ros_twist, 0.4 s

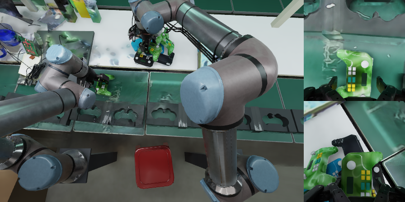R 649 4 110, 0 -18 -98, -83 54 -10, 72. L 447 301 52, 13 -15 -98, 5 99 -15, 87. Camera 85 0 757, 33 0 -94, 0 -100 0

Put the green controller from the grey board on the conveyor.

right_twist: {linear: {x: 0.000, y: 0.000, z: 0.047}, angular: {x: 0.00, y: 0.00, z: 0.00}}
right_gripper: {position: 0.031}
left_twist: {linear: {x: -0.002, y: 0.002, z: 0.058}, angular: {x: 0.00, y: 0.00, z: 0.00}}
left_gripper: {position: 0.087}
